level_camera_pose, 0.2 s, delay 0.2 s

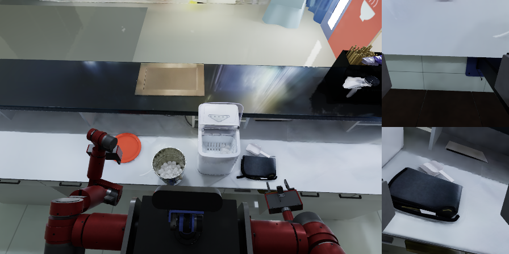R 434 1096 364, 4 37 93, 96 -28 7, 78. L -439 1087 491, -2 100 0, 100 2 -3, 78. Camera 1285, -1 84 55, 100 1 0
R608774341504537593596472507078 L390772373498600500600502497078

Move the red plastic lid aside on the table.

R605768348493536593596477516058 L389773375498600502598503478078
